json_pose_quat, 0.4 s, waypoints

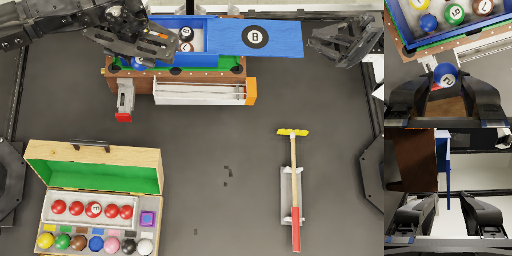R 260 -254 153, 1 100 6, 0 -6 100, 30. L 182 93 216, 14 -3 -99, -32 -95 -1, 32. Camera -144 -2 782, 33 0 -95, -1 -100 -1
{"right": {"position": [0.260, -0.254, 0.153], "rotation": [0.004, 0.005, 0.684, 0.729], "gripper": 0.030}, "left": {"position": [0.182, 0.093, 0.216], "rotation": [0.005, 0.984, -0.163, 0.070], "gripper": 0.032}}

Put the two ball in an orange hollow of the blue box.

{"right": {"rotation": [0.004, 0.004, 0.684, 0.729], "gripper": 0.029}, "left": {"position": [0.279, 0.058, 0.203], "rotation": [0.001, 0.996, -0.020, 0.087], "gripper": 0.000}}
